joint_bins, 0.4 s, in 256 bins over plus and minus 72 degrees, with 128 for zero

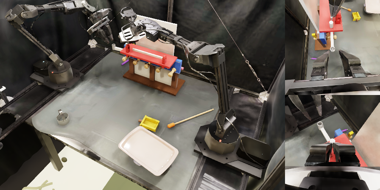R joints -16 21 -24 -14 49 20, 193 115 272, 35 62 -70, 87 -49 0, 0. L joints 67 -29 36 -43 68 78, 198 242 244, 0 -70 -71, -100 0 0, 29. Camera -682 -461 855, 64 36 -68, 49 -87 0

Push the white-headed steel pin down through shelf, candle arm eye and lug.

128 128 128 128 128 128 0 128 128 128 128 128 128 126
